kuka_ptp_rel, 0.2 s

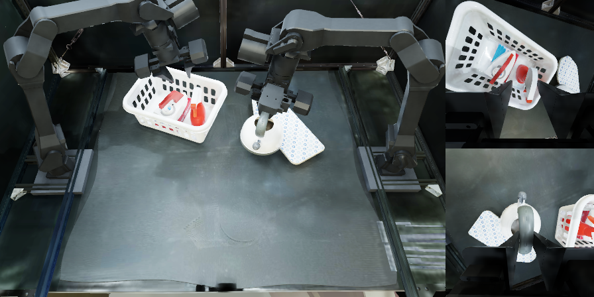R joints -15 107 97 -74 -7 -85, 81 -107 166, -9 14 -99, 35 93 10, 18. L joints 28 105 100 -71 0 -68, 193 124 189, 12 -21 -97, 11 -97 22, 44. Camera -420 12 777, 54 0 -84, -1 -100 0

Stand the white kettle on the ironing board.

R: PTP_REL {A1 -8.47, A2 -6.82, A3 -8.35, A4 1.02, A5 -0.55, A6 -2.24}
R: GRIP(3.8)
L: GRIP(43.3)
